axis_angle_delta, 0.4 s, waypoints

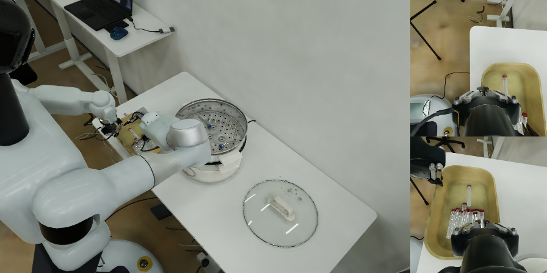R 450 248 41, 18 52 -83, 98 -6 17, 10. L 336 350 47, 15 25 -96, 99 -2 15, 4. Camera 6 -626 1153, 43 49 -76, 75 -67 0

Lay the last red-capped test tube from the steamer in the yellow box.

right position: -0.2 0.3 -0.4; rotation: 0.47 0.78 -0.41 0.7; gripper: 2.5
left position: 0.0 0.0 0.0; rotation: -0.63 0.63 -0.45 0.1; gripper: 0.0
